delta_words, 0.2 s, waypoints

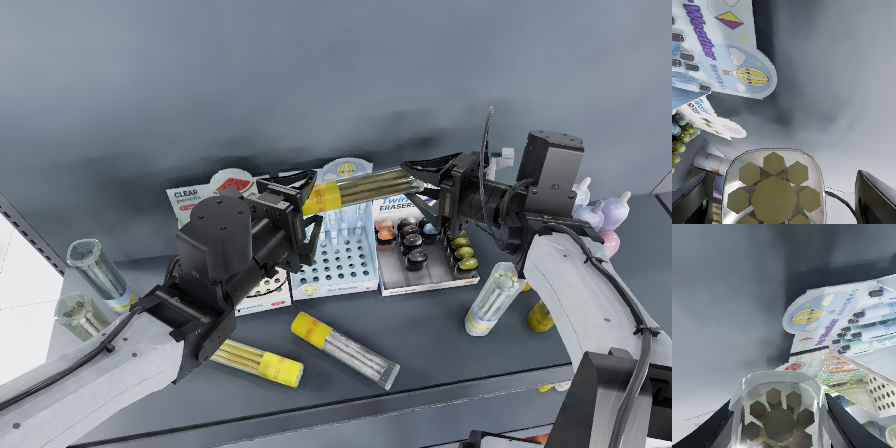R 107 470 421, -77 25 59, 9 95 -30, 38. L -34 468 380, 51 20 84, -7 -96 28, 71. Camera 708, 0 81 59, 100 0 0

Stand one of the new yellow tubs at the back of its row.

R up 3 away 1 tipaway 0 close 38 L down 2 tipaway 0 open 10
